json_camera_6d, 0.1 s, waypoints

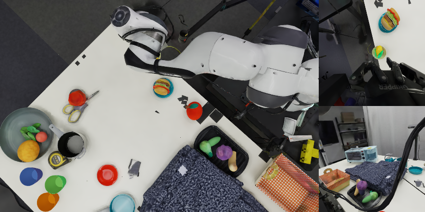R -47 -249 1123, 21 8 97, -83 55 14, 48. Camera 1215, 0 -14 -99
{"arm": {"position": [-0.047, -0.249, 1.123], "rotation": [0.522, 0.834, -0.179, -0.826, 0.547, 0.137], "gripper": 0.048}}

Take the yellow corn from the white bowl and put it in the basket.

{"arm": {"position": [-0.046, -0.244, 1.167], "rotation": [0.522, 0.833, -0.184, -0.826, 0.548, 0.134], "gripper": 0.049}}
